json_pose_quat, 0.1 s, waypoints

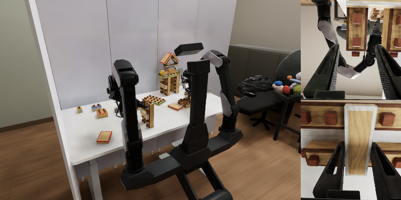R 328 -299 52, 15 0 -99, 0 -100 0, 31. L 200 172 156, -5 -86 -51, 100 -5 -2, 51. Camera -638 602 613, 79 -45 -41, -49 -87 0
{"right": {"position": [0.328, -0.299, 0.052], "rotation": [0.000, 0.997, 0.001, 0.075], "gripper": 0.031}, "left": {"position": [0.200, 0.172, 0.156], "rotation": [0.336, 0.627, 0.602, -0.363], "gripper": 0.051}}

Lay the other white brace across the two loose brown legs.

{"right": {"position": [0.321, -0.300, 0.043], "rotation": [-0.001, 0.998, -0.004, 0.070], "gripper": 0.000}, "left": {"position": [0.200, 0.172, 0.157], "rotation": [0.336, 0.630, 0.600, -0.360]}}
